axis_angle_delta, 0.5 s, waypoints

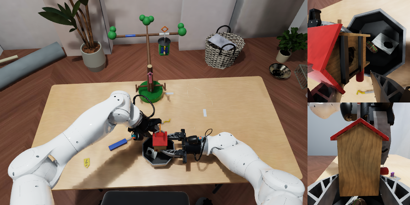R 402 -41 96, 2 100 -1, 100 -2 0, 50. L 446 -10 105, 0 -50 -86, 0 86 -50, 36. Camera 5 -15 974, 57 1 -82, 1 -100 -1

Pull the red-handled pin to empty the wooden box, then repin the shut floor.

right position: 0.0 0.0 0.0; gripper: 0.9
left position: -0.1 -0.1 -0.5; rotation: -0.40 -0.88 0.27 0.2; gripper: 0.0
